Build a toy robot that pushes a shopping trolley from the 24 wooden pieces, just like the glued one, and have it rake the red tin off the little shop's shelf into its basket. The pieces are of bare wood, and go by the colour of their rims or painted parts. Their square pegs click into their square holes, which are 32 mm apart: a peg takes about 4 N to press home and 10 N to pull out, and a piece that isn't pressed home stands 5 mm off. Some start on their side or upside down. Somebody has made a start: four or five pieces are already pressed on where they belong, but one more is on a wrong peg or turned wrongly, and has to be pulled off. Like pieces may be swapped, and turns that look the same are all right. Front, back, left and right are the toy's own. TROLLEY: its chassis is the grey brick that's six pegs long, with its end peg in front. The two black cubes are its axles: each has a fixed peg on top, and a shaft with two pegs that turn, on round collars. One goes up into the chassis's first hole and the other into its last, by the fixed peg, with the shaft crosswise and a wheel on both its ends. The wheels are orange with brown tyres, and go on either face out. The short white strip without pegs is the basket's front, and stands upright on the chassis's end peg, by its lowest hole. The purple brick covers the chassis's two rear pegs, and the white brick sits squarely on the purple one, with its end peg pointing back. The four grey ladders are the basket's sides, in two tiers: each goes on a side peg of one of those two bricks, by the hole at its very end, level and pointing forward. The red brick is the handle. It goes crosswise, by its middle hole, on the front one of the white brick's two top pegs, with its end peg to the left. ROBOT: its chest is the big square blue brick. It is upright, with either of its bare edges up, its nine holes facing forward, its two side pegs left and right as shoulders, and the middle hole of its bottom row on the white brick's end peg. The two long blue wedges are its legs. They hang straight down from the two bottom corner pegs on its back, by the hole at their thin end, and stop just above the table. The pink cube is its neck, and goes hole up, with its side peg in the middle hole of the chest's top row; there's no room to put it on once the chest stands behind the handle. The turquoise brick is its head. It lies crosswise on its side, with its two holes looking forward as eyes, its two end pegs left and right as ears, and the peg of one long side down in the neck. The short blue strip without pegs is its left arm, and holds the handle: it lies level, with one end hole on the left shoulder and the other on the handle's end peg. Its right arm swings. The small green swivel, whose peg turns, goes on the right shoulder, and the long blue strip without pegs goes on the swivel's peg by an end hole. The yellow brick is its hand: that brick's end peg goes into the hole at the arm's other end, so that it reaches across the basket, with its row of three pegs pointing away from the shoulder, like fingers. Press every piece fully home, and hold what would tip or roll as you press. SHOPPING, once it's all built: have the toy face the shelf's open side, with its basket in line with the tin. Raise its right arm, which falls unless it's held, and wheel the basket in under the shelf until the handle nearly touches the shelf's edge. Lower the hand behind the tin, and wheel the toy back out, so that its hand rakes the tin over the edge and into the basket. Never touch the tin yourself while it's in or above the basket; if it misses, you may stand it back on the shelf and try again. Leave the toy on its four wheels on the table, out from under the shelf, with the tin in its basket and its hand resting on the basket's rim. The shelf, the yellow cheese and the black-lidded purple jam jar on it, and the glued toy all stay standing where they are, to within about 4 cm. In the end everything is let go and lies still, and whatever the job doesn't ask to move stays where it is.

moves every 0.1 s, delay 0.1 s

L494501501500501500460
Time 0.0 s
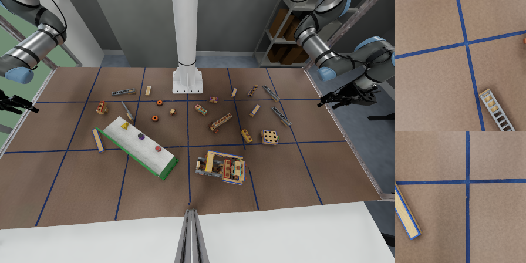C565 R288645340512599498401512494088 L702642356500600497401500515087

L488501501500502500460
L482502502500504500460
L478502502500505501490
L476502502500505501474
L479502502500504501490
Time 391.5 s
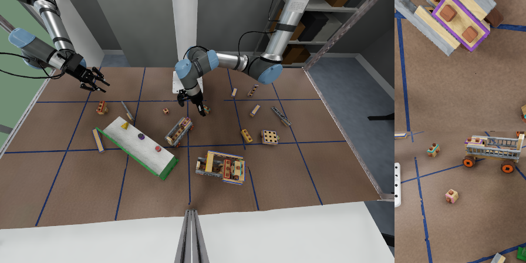C565 R373643384560579494478510403047 L520663357537592487486519597046

R480515499499496503500 L521500503499491502500
R480515499498496503500 L521500503499491502500
R480516499498496503500 L521500503498491503500
R480516499498496503500 L522500503498491503500
R483514500499497502500 L518500503499492502500
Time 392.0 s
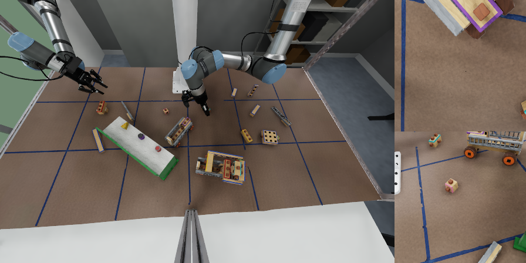C565 R367647384558581495481508402047 L526663358536593489477520595046

R482514500499497502500 L518500503499492502500
R482514500499497502500 L519500503499492502500
R481514500499497502500 L520500503499492502500
R481515499499496502500 L521500503498491503500
R480515499499496502500 L522500503498491503500
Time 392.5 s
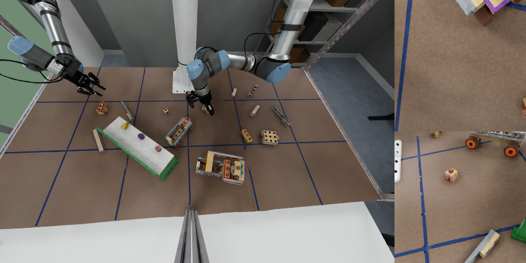C565 R362651384557582496484506401047 L532663358535593490469521593046

R480515499499496502500 L522500503498491503500
R480515499499496502500 L522500503498491503500
R483513499499497502500 L519500503499492502500
R483513499499497501500 L519500503499492502500
R483513499499497501500 L520500503499492502500
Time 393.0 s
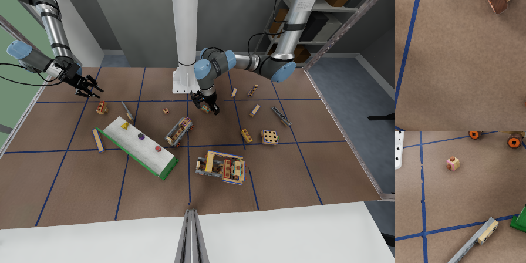C565 R356656383555583498488505401047 L538663359533594491461522589046

R482514499499497501500 L521501503499492502500
R482514499499497501500 L522501503499491503500
R481515499499496502500 L523501503499491503500
R481515499499496502500 L523500503498491503500
R480515499499496502500 L523500504498491503500
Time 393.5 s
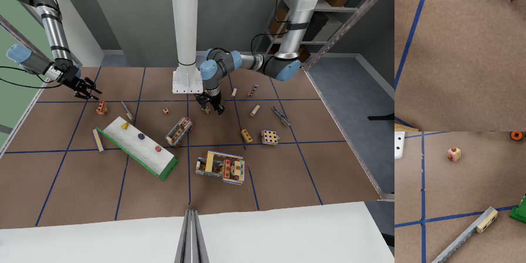C565 R351660383554584498491504400047 L544663360532594493453522585046

R483513499499497501500 L520500503498492502500
R483513499499497501500 L520500503499492502500
R483513499 L520500503499492502500
R482514499499497501500 L522500503499492502500
R481515499499497501500 L523500503499492503500
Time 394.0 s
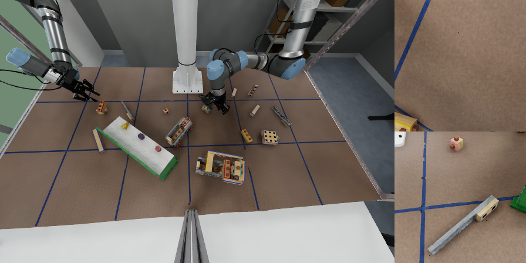C565 R345664383553585499495503400047 L551664361531595494445523580046

R481515499499497501500 L523500503498491503500
R480515499499497501500 L524501504498491503500
R480515499499497501500 L524501504498491503500
R483513500499497501500 L520500503499492502500
R484513500 L520500503499492502500
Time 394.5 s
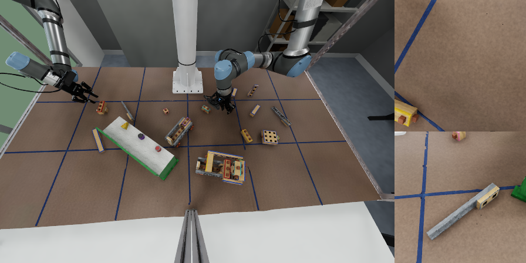C565 R339669383552585500498502400047 L558664362529596495438523575046

R483513500500497501500 L521500503499492502500
R482514499 L522500503499492502500
R481515499500497501500 L523501503498492503500
R481515499 L524501503498491503500
R481515499499497500500 L524501504498491503500
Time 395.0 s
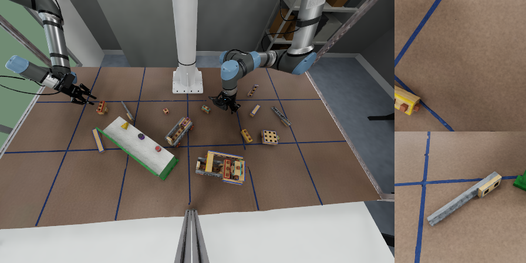C565 R334673383551586501500502400047 L564664362527596495432523570046

R481515499499497500500 L525500504499491503500
R483513499 L521500503499492502500
R484512499 L521500503499493502500
R484512499500498501500 L521500503499493502500
R484513499 L522500503499492502500
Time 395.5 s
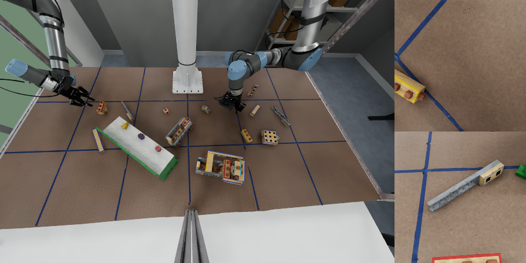C565 R329677383551586502503501400047 L571665363526597496426522563046

R483513499500498501500 L523500503499492503500
R482514499 L524501504498491503500
R482514499499498500500 L525501504498491503500
R482514499 L525501504498491503500
R484512499499498500500 L523500503499492502500
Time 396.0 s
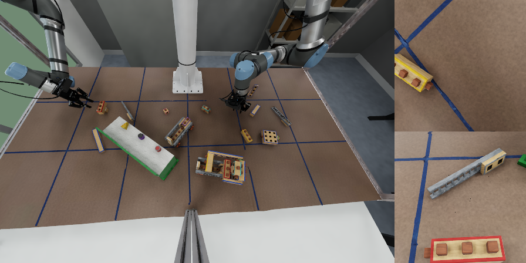C565 R324681382550586503504501400047 L578665364524597496420521556046

R486511499 L522500503499492502500
R487510500 L522500503499492502500
R488509500 L523500503499492503500
R489508500500498500500 L524500504498492503500
R489508499 L524501504498492503500
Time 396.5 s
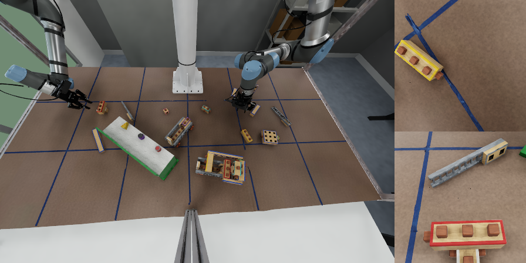C565 R319684382550586503506500400047 L585665364522598497415520549046

R490508499 L524501504498492503500
R490508499 L524501504499492502500
R490508499 L523500503499492502500
R493506500 L523500503499492502500
R495504500 L523500503499492502500
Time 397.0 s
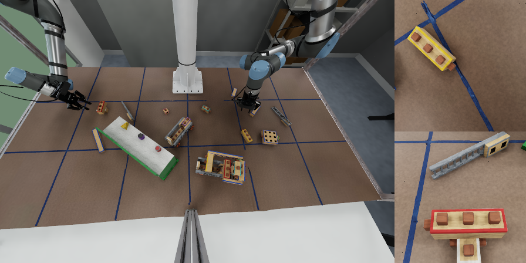C565 R317686382550586504507500400047 L592666365520598497411520542046

R497502500 L524500503499492503500
L524500504499492503500
L524500504498492503500
L524501504498492503500
L524501504498492502500
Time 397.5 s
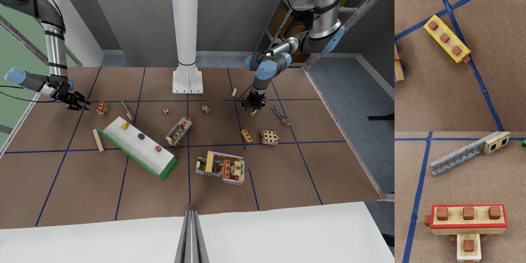C565 R316687382550586504507500400047 L599666366518598497408518534046

L523501503499492502500
L523500503499492502500
L523500503499492502500
L524501503499492502500
L524501504499492502500
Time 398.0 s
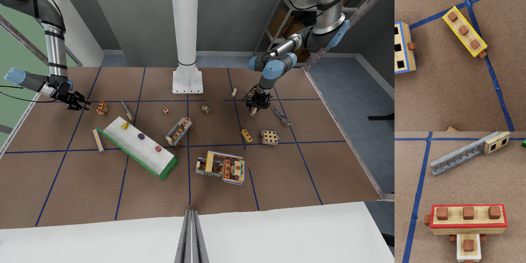C565 R316687382550586504507500400047 L606666367516599496405517527046

L525501504499492502500
L525501504499492502500
L525501504499492503500
L524501503499493502500
L524501503499493502500
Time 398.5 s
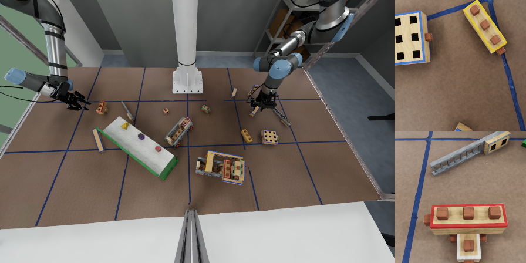C565 R316687382550586504507500400047 L613667367515599496403515519046

L524501503499493502500
L524502504499493502500
L525502504499493502500
L525502504499492502500
L525501504499492502500
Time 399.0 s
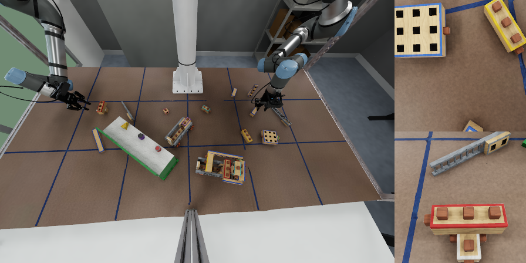C565 R316687382550586504507500400047 L621667368513599496401513511046

L525501504498492502500
L524501504499493502500
L524501504499493502500
L524501504499493502500
L524501504499493502500
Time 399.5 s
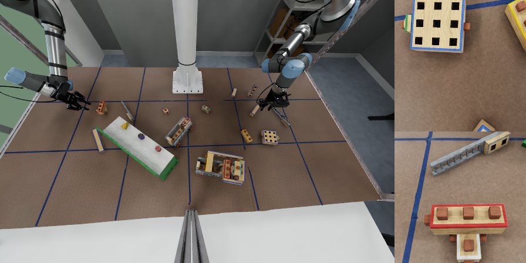C565 R316687382550586504507500400047 L628668369512599495401512504046

L525501504499493502500
L525501504499493503500
L525501504499493503500
L525501504499493502500
L524501504499493502500
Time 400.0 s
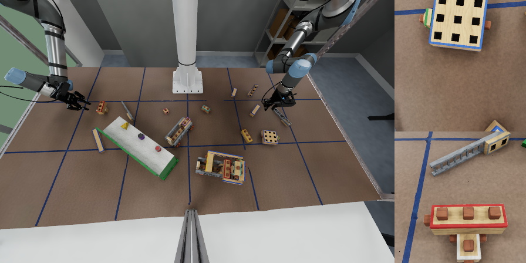C565 R316687382550586504507500400047 L635668370510599495400509497046

L524501504499493502500
L524501504499493502500
L524501504499493502500
L524501504499493502500
L525501504499493502500
